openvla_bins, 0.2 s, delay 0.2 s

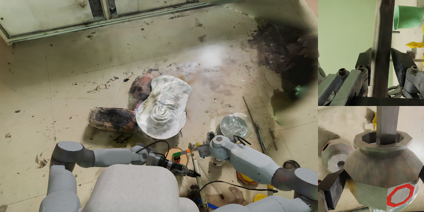R 284 203 1369, 9 9 99, -29 -95 12, 90. L 179 322 1195, 95 29 -13, -1 45 89, 27. Camera 1476, 2 -45 -89

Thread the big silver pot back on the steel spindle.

128 128 128 128 128 128 124 128 128 128 128 128 128 0
